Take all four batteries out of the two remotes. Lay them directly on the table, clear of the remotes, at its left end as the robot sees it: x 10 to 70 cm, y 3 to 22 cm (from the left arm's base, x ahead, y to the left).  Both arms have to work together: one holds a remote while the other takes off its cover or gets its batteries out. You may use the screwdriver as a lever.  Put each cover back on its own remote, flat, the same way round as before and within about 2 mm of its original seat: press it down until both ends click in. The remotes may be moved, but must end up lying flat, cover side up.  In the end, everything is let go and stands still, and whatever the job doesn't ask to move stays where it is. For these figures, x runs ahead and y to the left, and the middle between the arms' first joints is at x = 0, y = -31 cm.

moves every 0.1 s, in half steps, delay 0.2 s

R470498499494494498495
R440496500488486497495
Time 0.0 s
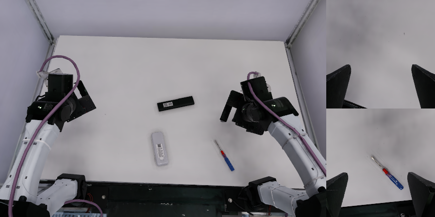C560 R562701348499589546593518467091 L423695358480577560589489544092

R418494500485482494500
R412492508486484495493
R417494508489488495494
R422500507487490494495
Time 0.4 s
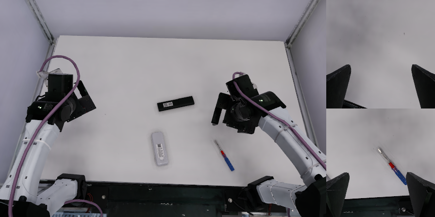C560 R552703347496592539596514476087 L423695358480577560589489544092

R421508506487490494493
R419512505487488494493
R421512506487488494495
R416512506487488494494
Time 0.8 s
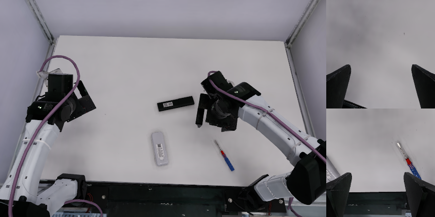C560 R539705347496595530598509485078 L423695358480577560589489544092

R413512506486486495494
R414514502486486495495
R412514498483484496500
R411514495482484498500
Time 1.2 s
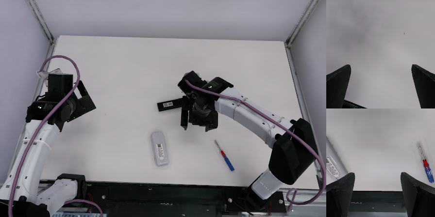C560 R526709348497597523600504494070 L423695358480577560589489544092

R413512496482484498500
R415516493481484496500
R417520490482484495500
R423520489482484495500
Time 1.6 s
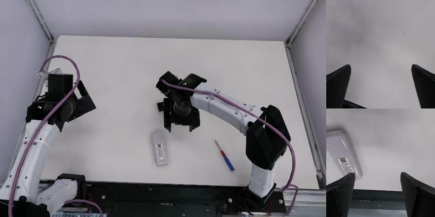C560 R512713349498599515600502504070 L423695358480577560589489544092

R449514487485488494500
R462514488486490495500
R473512489488492497500
R472514491489492498500
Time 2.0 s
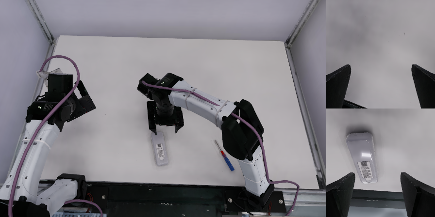C560 R500718349499600507599500511070 L423695358480577560589489544092

R472516491491490499500
R476512489492490497500
R480508491494492498500
R480504494494494498500
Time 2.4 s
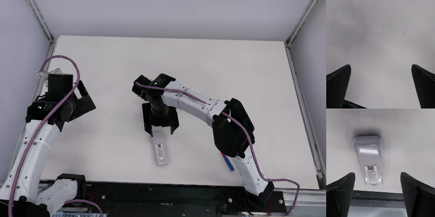C560 R497722349500600503599500514070 L423695358480577560589489544092

R483504493494494498500
R485506494494494498500
R486504493494494498500
R491500492496496499500
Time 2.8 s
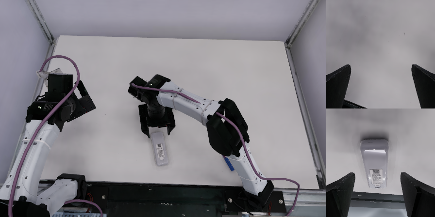C560 R494724349500600502599500516070 L423695358480577560589489544092

R493496493
R496494492
R496494492
R497494493
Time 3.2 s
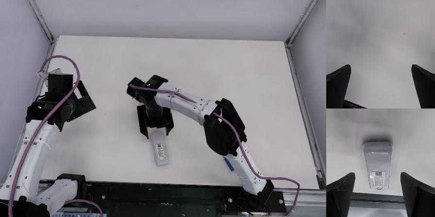C560 R493725348500600501599500517070 L423695358480577560589489544092

R497494493
R497494493
R498494496
hold
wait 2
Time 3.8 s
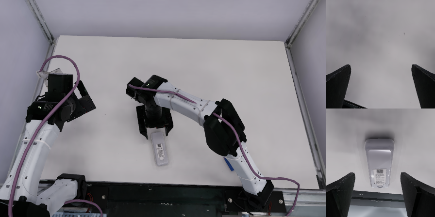C560 R492724348500600500598500518070 L423695358480577560589489544092

R502504501
hold
hold
hold
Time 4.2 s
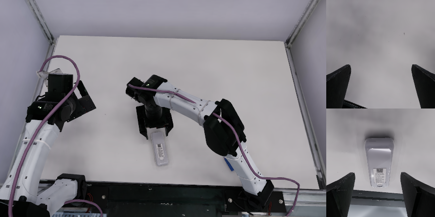C560 R492724347500600500598500518070 L423695358480577560589489544092

hold
R506504473
R514508447
R521512427
R507492447504502505500
R488488482511506512500
R481498506511508515500
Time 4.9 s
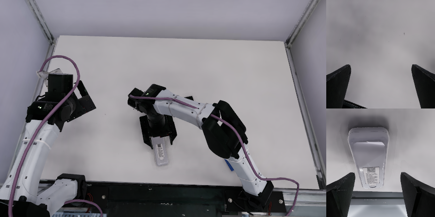C560 R497729339507600494598494521070 L423695358480577560589489544092

R490516508509508511500
R495520507507506507500
R494516508507506507500
R492508509507506507500
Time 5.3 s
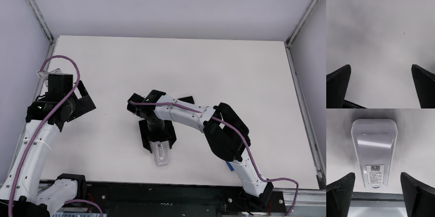C560 R496731337505600496598496520070 L423695358480577560589489544092

R494510508505506506500
R498512506504506505500
R501516506504506505500
R501514503503506502500
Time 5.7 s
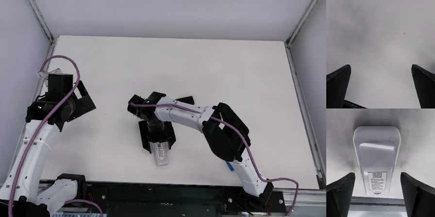C560 R495733337503600498598498520070 L423695358480577560589489544092

R501512503503506502500
R498506503505504503500
R499504504503506502500
R502504504503506502500
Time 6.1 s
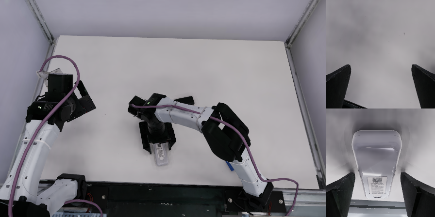C560 R495735337502600498598498520070 L423695358480577560589489544092

R503502502503506502500
R503502502503506502460
R503500502502504501460
R505498503503502499470
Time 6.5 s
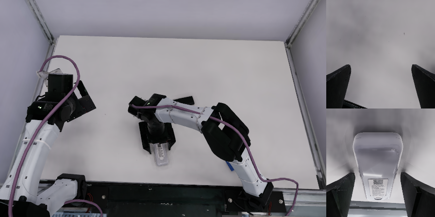C560 R495735337501600498598499519065 L423695358480577560589489544092

R505498503503502499485
R504498501503502499485
R503498502503500499485
R503496502
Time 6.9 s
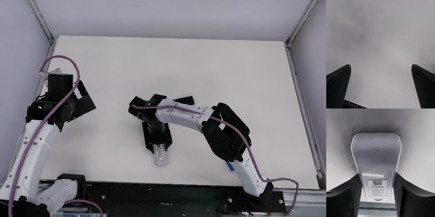C560 R495736337501600498598500518046 L423695358480577560589489544092

R502494504
R502494504
R502494504
R502494504
R501494503
R501494503
R501494503
R502494504
R501494503
R499496504
R498496503
R498496503
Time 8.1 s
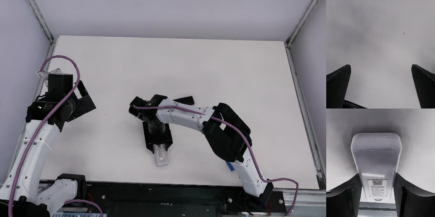C560 R495735337501600499598499518046 L423695358480577560589489544092

R498496503
R498496503
R497476501
R497456501
R496438499
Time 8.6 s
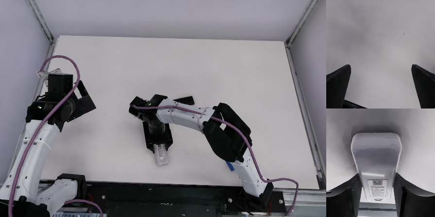C560 R495735338501600500598499518046 L423695358480577560589489544092

R493426495
R525440488495490504490
R560462483492478502490
R586484481490470500490
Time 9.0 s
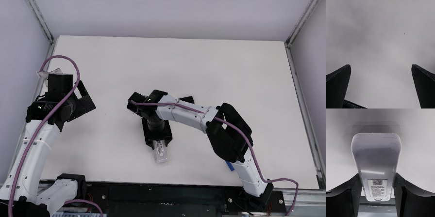C560 R495728340501600503598498519046 L423695358480577560589489544092

R602498482489466498490
R598506487490462500490
R587508489493460503490
R551508493494432505490
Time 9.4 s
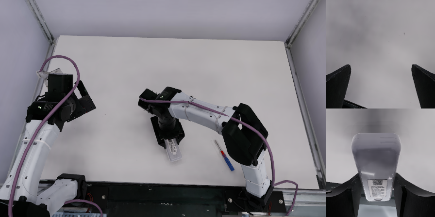C560 R508724338503600502595496532046 L423695358480577560589489544092

R519508496494404508490
R496510499494380508490
R491514496494366505490
R490512490492360504490
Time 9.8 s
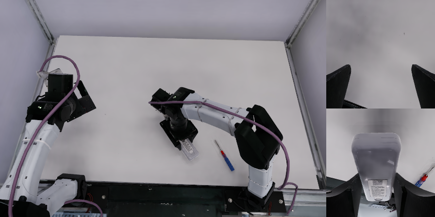C560 R518723338504600502581496559046 L423695358480577560589489544092

R490514490491356503490
R493514493491356503490
R494512491491356503490
R491510492492356504490
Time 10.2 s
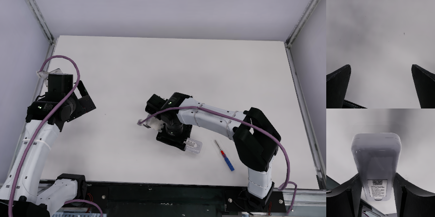C560 R518723338503600502529497596046 L423695358480577560589489544092

R490510490492356504490
R488528492492394504490
R488546492492434504490
R486562493492466504490
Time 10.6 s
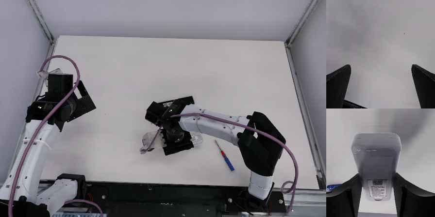C560 R519723338503600502464499593046 L423695358480577560589489544092

R485568490492484504490
R485566490491492506490
R486564488491496503490
R489558485489498502490
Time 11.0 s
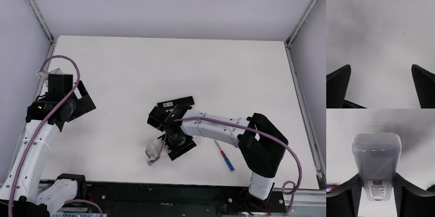C560 R518727339502600503446498584046 L423695358480577560589489544092

R491554482489500502490
R494544481489500502490
R496540481487500501490
R496536481488500499490
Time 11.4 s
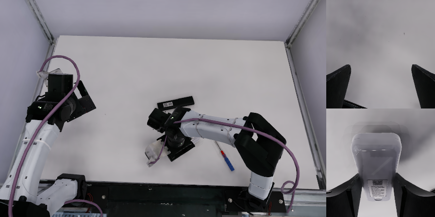C560 R518730340501600504445497583046 L423695358480577560589489544092

R496536481488500499490
R497536479488500499517 L527488492506512499500
R497536479487500498517 L556478485510524500500
R499532480488500499515 L563474482513528499500
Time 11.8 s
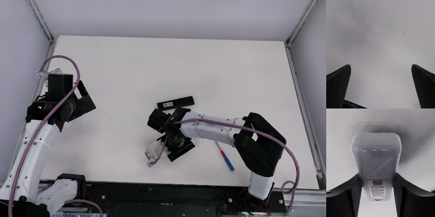C560 R517731340501600505445496583046 L423695358480577560589489544092

R497504483490500500505 L571480478518532498493
R495472487493500503500 L569496477518530498493
R494460491 L557506481514526500495
R493442495 L565508486517528500500
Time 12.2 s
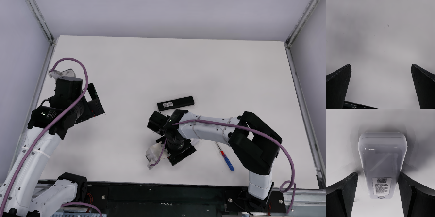C560 R518735338502600501445500583063 L434692355491574567595486528088

R494428498 L565506494523526499500
R494428498 L557504498523520499500
R519434515 L560502497522522496492
R547446530 L555496504523518494492
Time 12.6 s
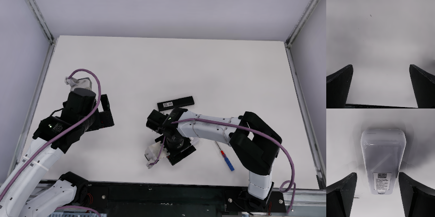C560 R517731338503600500444502583064 L445695350504571571599486508086

R569454545 L561500503523520494494
R584460555 L569500499526524494500
R589466551 L570498500526524494500
R586470544 L568496500526524491500
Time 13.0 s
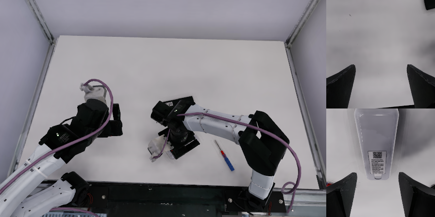C560 R522726343501600501445500584064 L454697347516566573599486492078

R561474527497534501506 L576496499527526492493
R536476510497574501506 L583496496528530490493
R516478499497580501500 L570492500527526492494
R505478496499602502500 L573494499527528492500
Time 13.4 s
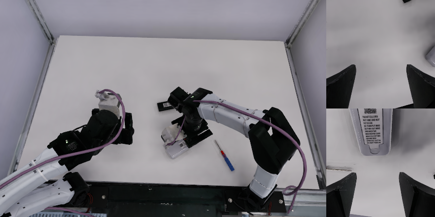C560 R533725351501600500451500587067 L465700344529560574595485474074

R504484498499618502500 L579494501527528492500
R508488496497610501500 L570496500523526494500
R507488497497620501500 L578498495524530493500
R504486498499628502500 L583494496526532491500
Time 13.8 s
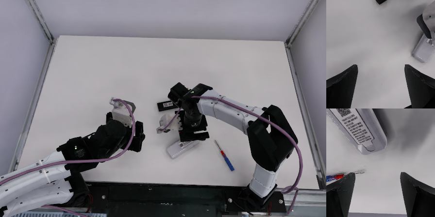C560 R533724350501600501491500600070 L476702341543553573589486457071

R501484498499612502500 L575494496524528490500
R501484498499618502506 L586496488524534493500
R501484498499626502506 L591494487525536488500
R500484500499612502505 L583492489522534489500
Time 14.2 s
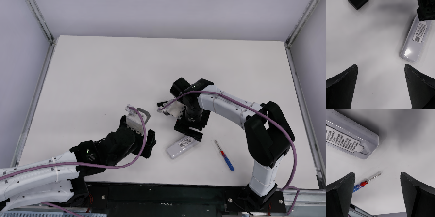C560 R534724350501600500542499591070 L486705339553548570582491444071

R501484503500580500500 L582506486521534487500
R498484503500548500500 L581514485521534487500
R498486503500526500500 L583522482522536486500
R499486504500516500500 L575526483519532486500
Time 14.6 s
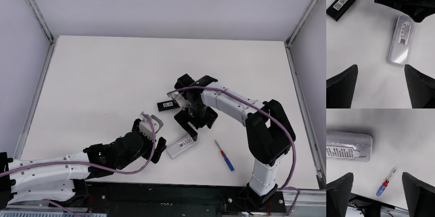C560 R534724349501600500577499563075 L496709337563544564573495431071

R500486507500512500500 L561512488518526484500
R500486507500510500500 L553498493515520481500
R501488506500508500500 L547490496514516480500
R503492502 L539490495512514482500
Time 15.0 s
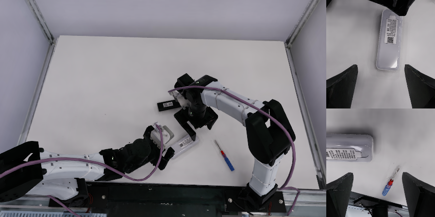C560 R534723349501600500582499558075 L503718334571542557563500422071

R504496501 L531494494510512485500
L526494494509512487500
L524494493508510488500
L524494493508510488500
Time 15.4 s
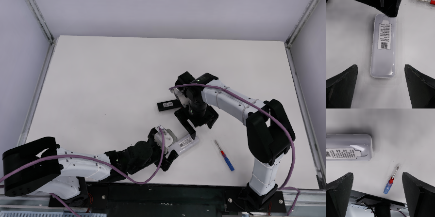C560 R534722350501600499583499555075 L507720334574538555559500420071

L522498493507510490500
L519496494507508490500
L515490496506506492500
L512484496506506492500
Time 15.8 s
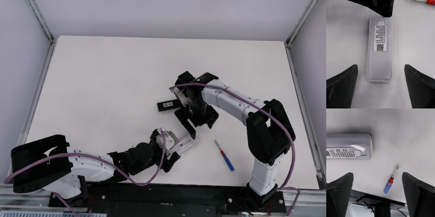C560 R534722350501600499583499555075 L509722334576536554557501418071

L509484497506506492500
L509484497504504491500
L509484497503504492500
L507488497502504494500
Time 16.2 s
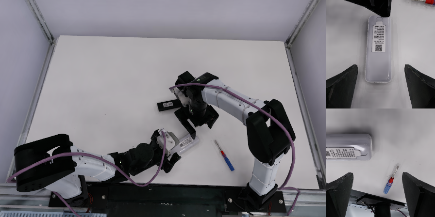C560 R534722350501600499583499555075 L510723334577535553556501417071

L507492497
L504494498
hold
hold
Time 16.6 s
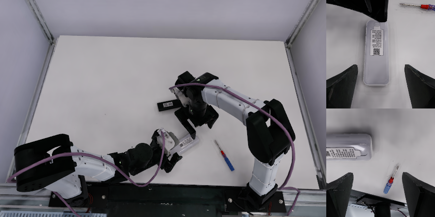C560 R534722350501600499583499555075 L511721333579532552555501416071

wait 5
L498512511
L495524521
L496548519
L496570517
L498560511
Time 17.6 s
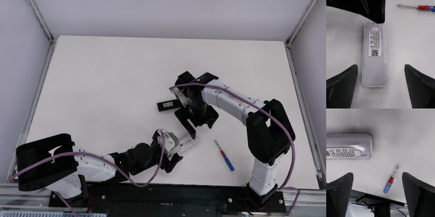C560 R534722350501600499583499555075 L511722333580532551554500416071

L503534509503498495500
R477496494498500503500 L509500511506498487500
R453494487497500505500 L503502509505498493500
R435490482495500507500 L499504509
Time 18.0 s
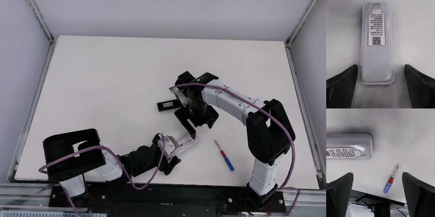C560 R534722350501600499583499555075 L511732334579535550553501416071

R432492475495500507500 L499502509
R440492474495502507500 L497504508
R462506474495504504500 L497504508
R476516479496506502500 L497506508
